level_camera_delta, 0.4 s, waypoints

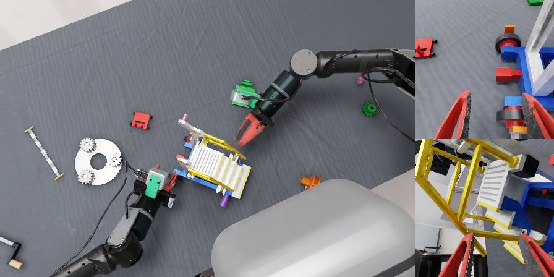R 87 765 185, -64 33 -69, -11 85 51, 41. L -116 846 106, 29 56 78, 93 3 -37, 41. Camera 923, 0 97 23, 100 0 0

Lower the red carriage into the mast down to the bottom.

R502483515509505504514 L478501515495498503513
